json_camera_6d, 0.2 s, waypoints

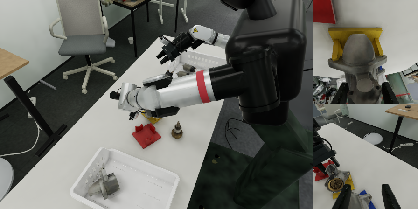R 21 -255 1120, -80 56 19, -31 -66 68, 49. L -46 -9 1082, 34 9 94, -75 -58 33, 52. Camera 913, 0 -68 -73
{"right": {"position": [0.021, -0.255, 1.120], "rotation": [-0.511, -0.489, -0.707, -0.306, -0.664, 0.682], "gripper": 0.049}, "left": {"position": [-0.046, -0.009, 1.082], "rotation": [-0.575, 0.809, 0.124, -0.747, -0.580, 0.325], "gripper": 0.052}}

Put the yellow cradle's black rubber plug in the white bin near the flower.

{"right": {"position": [0.021, -0.255, 1.120], "rotation": [-0.512, -0.482, -0.711, -0.314, -0.666, 0.677], "gripper": 0.048}, "left": {"position": [-0.046, -0.009, 1.083], "rotation": [-0.571, 0.812, 0.123, -0.750, -0.577, 0.323], "gripper": 0.010}}
